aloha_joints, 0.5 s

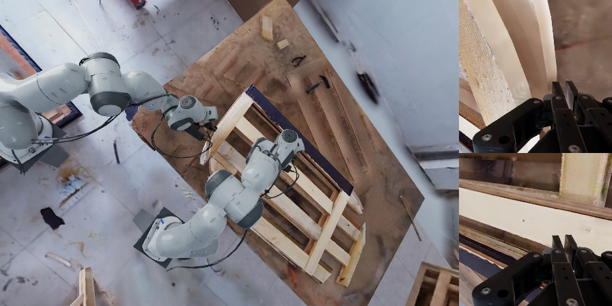R joints 32 27 -49 -112 -17 145 0, 644 -612 215, 15 -53 -84, -1 85 -53, 9. L joints -28 51 -22 -95 -11 180 -25, 552 -216 70, 28 -57 -77, 9 82 -57, 9. Camera -12 8 1405, 36 -26 -90, 55 -72 43
[-0.496, 0.897, -0.389, -1.658, -0.200, 3.147, -0.428, 0.11, 0.567, 0.472, -0.857, -1.960, -0.289, 2.529, -0.003, 0.10]

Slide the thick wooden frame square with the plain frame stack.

[-0.543, 0.913, -0.363, -1.613, -0.208, 3.150, -0.455, 0.11, 0.565, 0.473, -0.856, -1.957, -0.289, 2.527, -0.003, 0.10]
